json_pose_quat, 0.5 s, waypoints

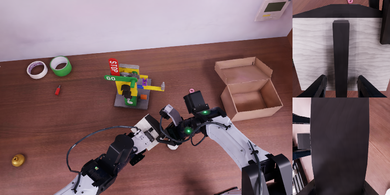R 249 -62 127, 0 76 -65, 61 -52 -60, 36. L 252 14 122, 61 -51 -60, -76 -58 -29, 34. Camera -1 1 919, 47 -3 -88, -9 -100 -2
{"right": {"position": [0.249, -0.062, 0.127], "rotation": [0.397, -0.860, -0.292, -0.135], "gripper": 0.036}, "left": {"position": [0.252, 0.014, 0.122], "rotation": [0.072, 0.773, -0.452, 0.439], "gripper": 0.034}}

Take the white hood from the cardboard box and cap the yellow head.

{"right": {"gripper": 0.000}, "left": {"position": [0.254, 0.013, 0.125], "rotation": [0.073, 0.772, -0.451, 0.443]}}
